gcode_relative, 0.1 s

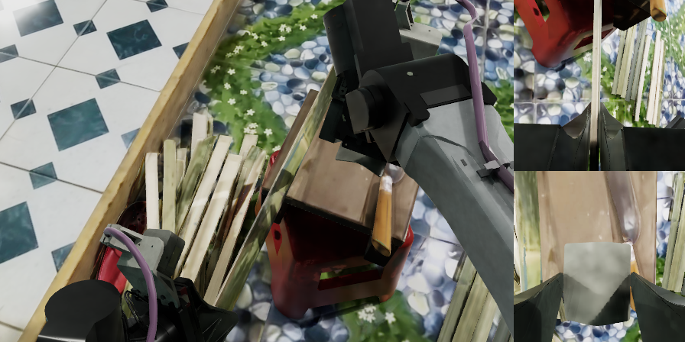R 429 -178 119, 54 -35 -76, -54 -84 1, 65. L 239 35 57, 58 -66 -47, -40 -74 55, 6. Camera 106 16 602, 52 -7 -85, -13 -99 0

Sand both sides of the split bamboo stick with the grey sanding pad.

T1 G91 G1 X1.5 Y-0.9 Z-0.1 A0.1 B0.0 C-0.2 S51.3
T2 G91 G1 X-0.3 Y0.1 Z-0.9 A3.7 B-1.7 C-0.2 S0.0
